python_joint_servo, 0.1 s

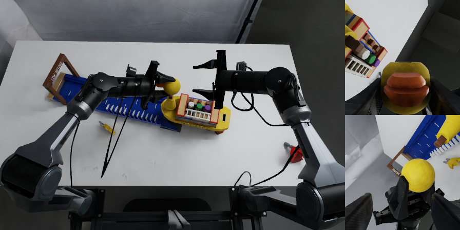R joints 26 84 -71 57 57 58, 333 -91 315, 37 78 -50, -79 -2 -61, 61. L joints -25 93 -72 -69 47 -26, 341 -1 258, 28 -85 -45, 51 -27 82, 46. Camera -6 2 851, 38 -2 -92, -1 -100 2
right.servo_j([0.455, 1.459, -1.245, 0.988, 1.001, 1.007])
right.gripper.move(0.061)
left.servo_j([-0.443, 1.627, -1.257, -1.200, 0.824, -0.450])
left.gripper.move(0.046)

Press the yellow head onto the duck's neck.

right.servo_j([0.443, 1.483, -1.223, 0.995, 0.989, 0.980])
left.servo_j([-0.432, 1.664, -1.267, -1.297, 0.861, -0.498])
left.gripper.move(0.000)
